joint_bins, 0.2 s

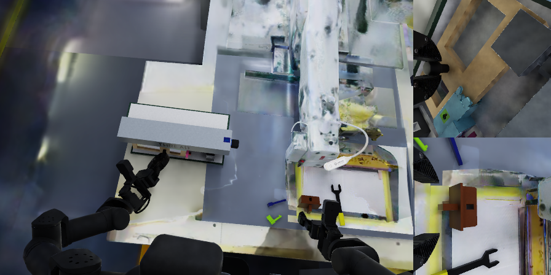R joints 3 -90 53 -111 -91 -2 -20, 317 -447 69, 52 0 -86, -1 -100 -1, 73. L joints -30 47 -84 -87 100 -34 6, 500 163 72, 85 -35 -39, -3 -78 63, 20. Camera 62 -41 1441, 37 2 -93, 9 -100 1

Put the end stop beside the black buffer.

127 131 127 130 129 131 127 78 128 128 128 128 128 128 128 0
